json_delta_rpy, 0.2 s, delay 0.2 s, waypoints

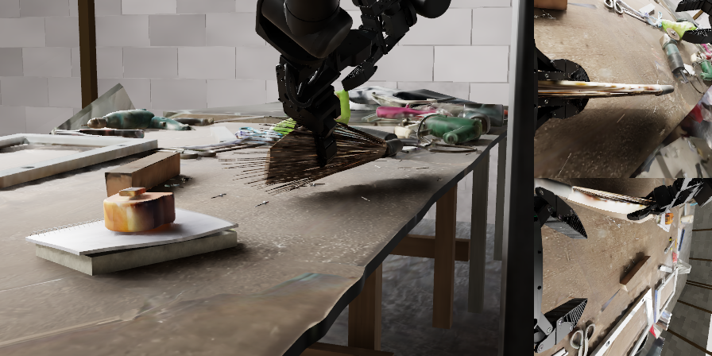R 225 -377 175, 55 61 -57, 81 -57 17, 101. L 189 -68 63, 3 -70 -71, -81 40 -43, 19. Camera -23 1308 243, 21 -96 -16, -98 -21 0

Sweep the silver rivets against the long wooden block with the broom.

{"right": {"position": {"x": 0.6, "y": -0.4, "z": 0.0}, "rotation": {"roll": -0.1, "pitch": -0.1, "yaw": 0.1}, "grip": 0.95}, "left": {"position": {"x": -27.9, "y": 1.5, "z": 0.8}, "rotation": {"roll": -0.8, "pitch": 0.0, "yaw": -3.0}, "grip": 0.00}}
